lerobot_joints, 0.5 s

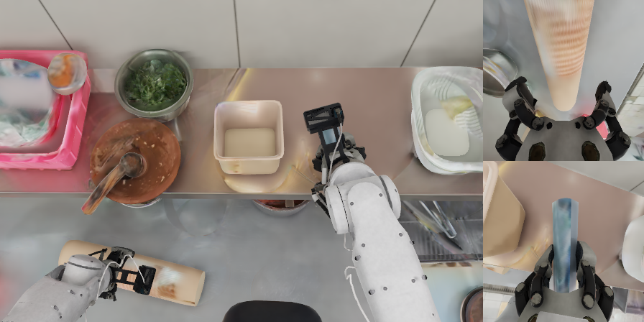R joints -84 93 105 -89 81 3 42, 513 -144 506, 73 4 -69, 22 -96 17, 40. L joints 88 42 -65 -128 59 -30 -4, 294 395 128, 19 -5 -98, -96 21 -20, 119. Camera 144 0 1324, 38 5 -92, 3 -100 -5
{"right_j1.pos": -84.3, "right_j2.pos": 92.7, "right_j3.pos": 105.0, "right_j4.pos": -89.3, "right_j5.pos": 80.9, "right_j6.pos": 3.4, "right_j7.pos": 42.5, "right_grip.pos": 34, "left_j1.pos": 88.1, "left_j2.pos": 41.9, "left_j3.pos": -65.1, "left_j4.pos": -127.7, "left_j5.pos": 58.9, "left_j6.pos": -30.0, "left_j7.pos": -3.9, "left_grip.pos": 99}

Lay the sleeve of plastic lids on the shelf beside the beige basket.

{"right_j1.pos": -99.4, "right_j2.pos": 97.4, "right_j3.pos": 103.8, "right_j4.pos": -66.6, "right_j5.pos": 89.5, "right_j6.pos": 15.3, "right_j7.pos": 59.9, "right_grip.pos": 0, "left_j1.pos": 88.1, "left_j2.pos": 41.9, "left_j3.pos": -65.1, "left_j4.pos": -127.7, "left_j5.pos": 58.9, "left_j6.pos": -30.0, "left_j7.pos": -3.9, "left_grip.pos": 100}
